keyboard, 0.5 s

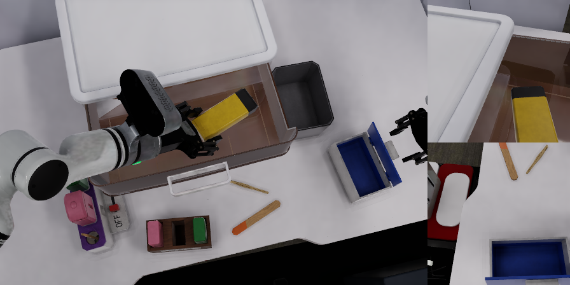R 358 826 234, -31 95 -11, -33 0 94, 49. L -18 744 241, 58 72 38, 56 -1 -83, 56. Camera 978, 0 96 28, 100 0 0

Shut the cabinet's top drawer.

L> d1 r30 w1
